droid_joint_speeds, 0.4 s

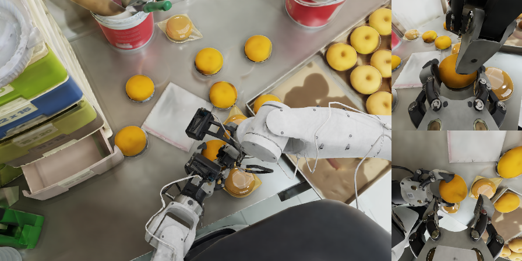R joints -28 -37 18 -119 -23 26 73, 363 -134 112, 22 23 -95, 60 -80 -5, 90. L joints 92 -91 -58 -91 106 -23 -2, 361 -114 69, 57 -79 -24, -82 -57 -10, 78. Camera 197 23 1001, 26 -12 -96, -42 -91 0

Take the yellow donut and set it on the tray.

[0.04, 0.01, -0.04, 0.00, 0.02, 0.00, -0.02, 0.25, 0.00, 0.00, 0.00, 0.00, 0.00, 0.01, 0.00, 0.38]
